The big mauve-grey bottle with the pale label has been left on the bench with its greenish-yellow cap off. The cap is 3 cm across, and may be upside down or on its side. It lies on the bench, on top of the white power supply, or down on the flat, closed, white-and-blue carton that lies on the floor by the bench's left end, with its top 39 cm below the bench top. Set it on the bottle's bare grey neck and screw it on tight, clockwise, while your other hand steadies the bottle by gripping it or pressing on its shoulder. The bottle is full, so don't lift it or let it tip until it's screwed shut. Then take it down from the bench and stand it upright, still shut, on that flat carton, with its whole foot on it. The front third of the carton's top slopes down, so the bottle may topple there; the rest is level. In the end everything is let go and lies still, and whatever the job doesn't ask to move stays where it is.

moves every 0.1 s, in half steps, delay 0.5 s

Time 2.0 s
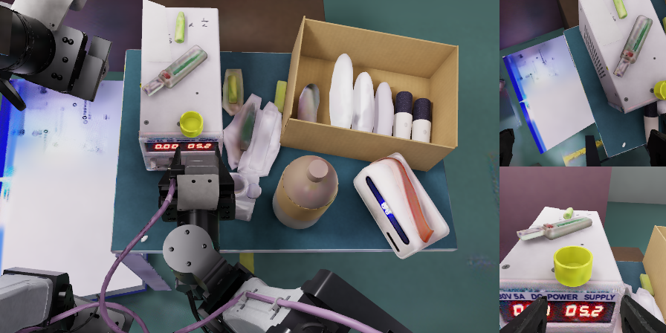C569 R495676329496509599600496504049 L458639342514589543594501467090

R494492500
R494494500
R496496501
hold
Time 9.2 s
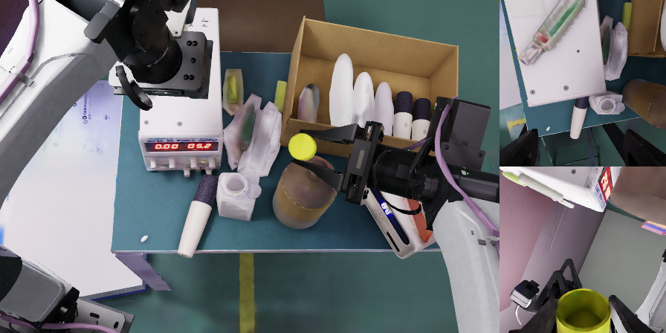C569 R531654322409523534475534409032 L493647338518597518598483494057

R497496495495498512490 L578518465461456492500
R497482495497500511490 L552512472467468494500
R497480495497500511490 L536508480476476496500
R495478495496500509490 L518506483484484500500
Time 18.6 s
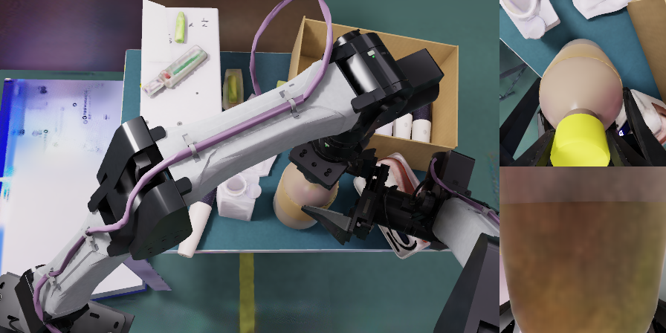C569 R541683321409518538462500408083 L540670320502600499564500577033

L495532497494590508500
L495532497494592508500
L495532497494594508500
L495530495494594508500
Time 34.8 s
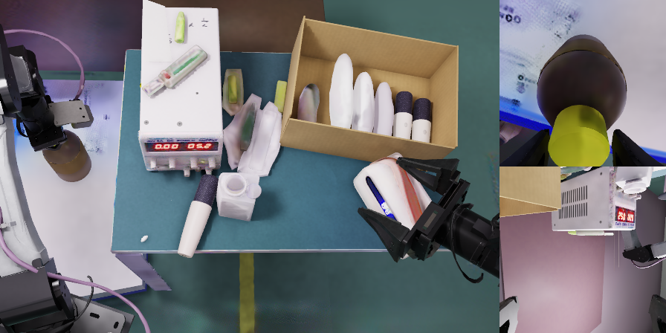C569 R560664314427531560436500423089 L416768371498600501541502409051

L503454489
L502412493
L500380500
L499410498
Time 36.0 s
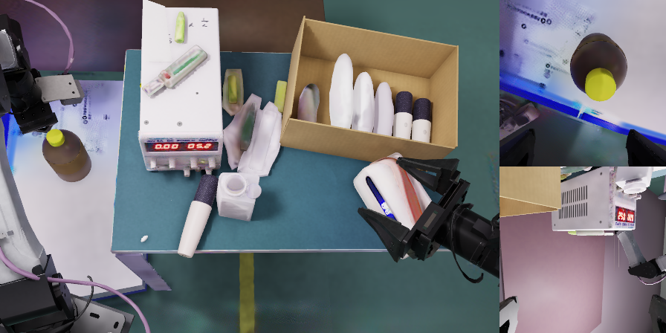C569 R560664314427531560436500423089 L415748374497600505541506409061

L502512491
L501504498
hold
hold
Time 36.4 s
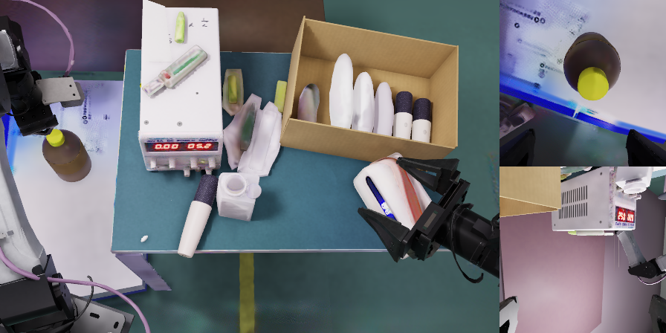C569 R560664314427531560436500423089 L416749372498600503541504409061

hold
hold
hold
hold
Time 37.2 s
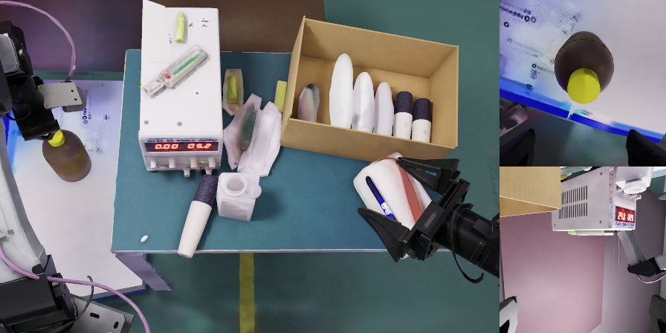C569 R560664314427531560436500423089 L416751371498600501541501409061

hold
hold
hold
hold
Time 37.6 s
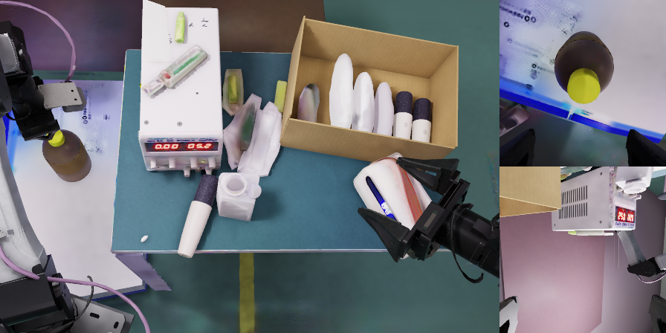C569 R560664314427531560436500423089 L416751371498600501541501409061

done
